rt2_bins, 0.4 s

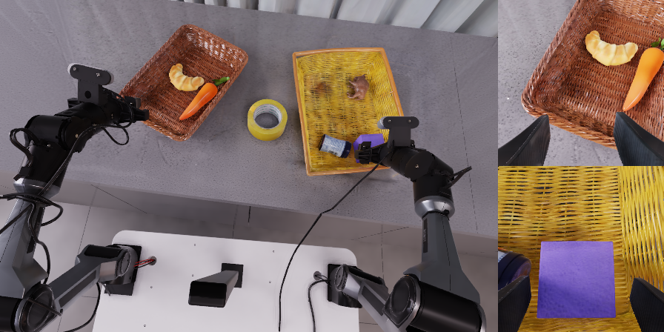R 337 -343 72, 55 7 -83, 12 -99 0, 78. L 343 270 191, 70 -5 -71, -8 -100 -1, 49. Camera 20 -30 771, 32 2 -95, 9 -100 1

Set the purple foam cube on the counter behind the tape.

0 131 128 121 127 129 128 61 128 128 128 128 128 128 131
